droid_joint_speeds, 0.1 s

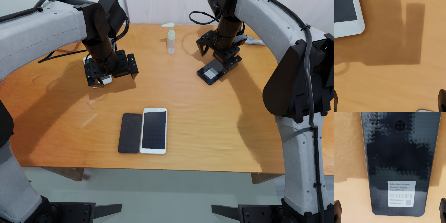R joints 16 145 137 -79 0 66, 482 -157 52, 6 3 -100, -76 -65 -6, 96. L joints -20 117 95 -62 -1 -37, 388 160 73, 10 -2 -100, 30 -95 5, 97. Camera 49 -1 554, 43 0 -90, 1 -100 0

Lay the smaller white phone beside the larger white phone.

[0.00, 0.00, 0.00, 0.00, 0.00, 0.00, 0.03, 0.21, 0.16, 0.23, -0.02, 0.04, 0.12, 0.00]
